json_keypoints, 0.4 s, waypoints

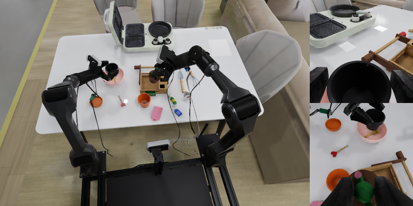R 349 -38 256, 28 71 -65, 95 -29 9, 21. L 488 206 135, 63 -71 -33, -75 -66 -1, 74. Camera -188 3 885, 50 -3 -87, -7 -100 -1
{"right": {"points": [315.0, -123.3, 333.3, 329.2, -32.2, 253.8, 368.6, -44.3, 257.7]}, "left": {"points": [413.3, 290.5, 174.8, 453.0, 174.4, 135.0, 523.8, 236.7, 135.6]}}

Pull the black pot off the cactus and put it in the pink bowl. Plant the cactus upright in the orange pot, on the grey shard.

{"right": {"points": [306.1, -109.4, 302.4, 299.5, -16.6, 224.6, 333.5, -23.7, 221.1]}, "left": {"points": [414.8, 294.9, 171.5, 459.7, 181.7, 133.2, 523.7, 240.9, 132.3]}}
